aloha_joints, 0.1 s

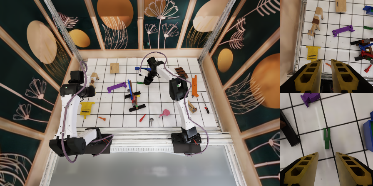R joints 25 139 120 -55 -21 -50, 466 -38 49, 9 43 -90, 97 -23 -1, 38. L joints 5 63 70 -69 0 0, 248 326 237, 47 4 -88, 9 -100 1, 17. Camera -182 3 951, 51 1 -86, -1 -100 -1
[0.091, 1.094, 1.228, -1.207, 0.007, -0.007, 0.19, 0.433, 2.425, 2.093, -0.957, -0.367, -0.878, 0.41]

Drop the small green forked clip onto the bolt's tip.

[0.091, 1.094, 1.228, -1.207, 0.007, -0.007, 0.18, 0.456, 2.473, 2.114, -0.913, -0.345, -0.854, 0.42]
